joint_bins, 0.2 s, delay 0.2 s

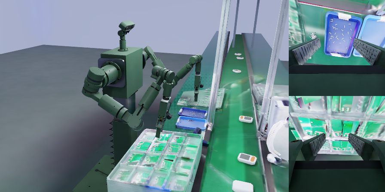R joints 156 -83 54 93 68 -141 -116, 413 -331 186, -15 -1 -99, 6 -100 0, 64. L joints -127 -94 102 -102 -6 139 -27, 498 416 136, 0 0 -100, 17 -99 0, 85. Torso joints 188. Base. Head 0 36. Camera 790 -1622 901, -32 88 -34, 94 34 0

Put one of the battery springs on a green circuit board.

128 128 128 128 128 128 128 189 128 128 128 128 128 128 128 255 128 131 120 128 128 128
